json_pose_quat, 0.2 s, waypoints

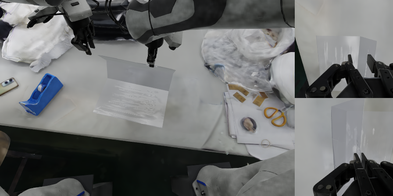R 500 -74 211, -5 -2 -100, -96 27 4, 9. L 538 185 272, -1 0 -100, 96 -27 -1, 36. Camera 71 2 695, 46 -7 -88, -8 -100 4
{"right": {"position": [0.500, -0.074, 0.211], "rotation": [0.024, 0.602, -0.798, -0.006], "gripper": 0.009}, "left": {"position": [0.538, 0.185, 0.272], "rotation": [0.001, -0.798, -0.603, 0.003], "gripper": 0.036}}

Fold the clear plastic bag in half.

{"right": {"position": [0.433, -0.053, 0.203], "rotation": [0.003, 0.603, -0.797, -0.001], "gripper": 0.000}, "left": {"gripper": 0.037}}
